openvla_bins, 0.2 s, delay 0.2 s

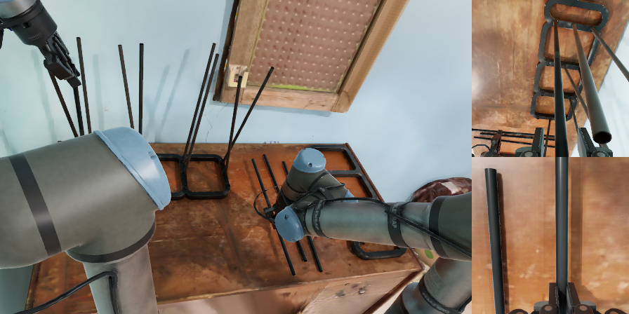R 132 217 1097, -20 69 69, -95 2 -30, 11. L -371 -183 783, 21 57 79, -35 -71 61, 34. Camera 920, 20 -69 -69

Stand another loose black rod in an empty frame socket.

129 120 124 140 127 132 0 130 121 122 128 128 128 134
